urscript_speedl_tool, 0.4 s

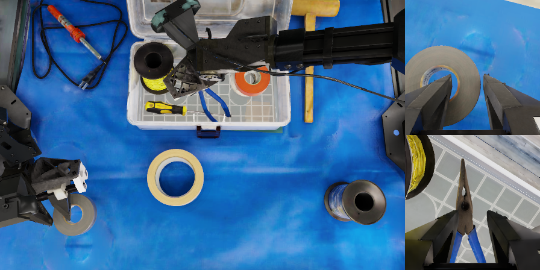R -4 643 268, -7 96 27, 85 -8 52, 25. L -252 582 -24, 17 74 -65, -96 -1 -27, 23. Camera 678, 0 98 21, 100 0 0

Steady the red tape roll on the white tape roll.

speedl(in_tool([-0.009, 0.043, -0.065, 0.47, 0.88, -0.29]), a=5) # right
rq_move(255) # right
speedl(in_tool([0.034, -0.269, -0.078, 0.56, 0.00, -0.65]), a=5) # left
rq_move(255) # left
